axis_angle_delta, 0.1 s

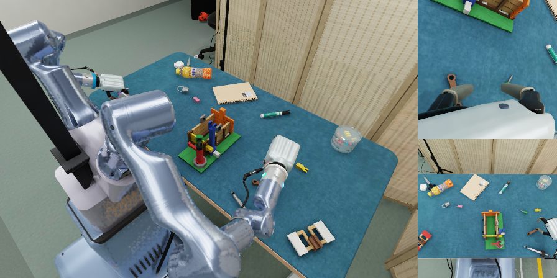R 376 -321 164, 29 49 -82, 89 19 42, 38, tips -6 67 134, -4 127 142, -12 86 85, -30 85 81, -49 91 78. L 272 479 31, 11 13 -98, 89 -46 4, 34, tips -8 67 135, -6 123 142, 5 86 86, 23 87 81, 41 93 79. Camera -130 -521 780, 49 47 -73, 68 -73 0

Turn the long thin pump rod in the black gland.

right position: 0.0 0.0 0.0; gripper: 3.9; thumb: 0.0 0.0 0.0; index: 0.0 0.0 0.0; middle: 0.0 0.0 0.0
left position: 0.0 0.1 0.3; rotation: 0.24 -0.83 -0.51 0.4; gripper: 3.2; index: 0.0 -0.1 0.0; ring: 0.0 0.0 0.0
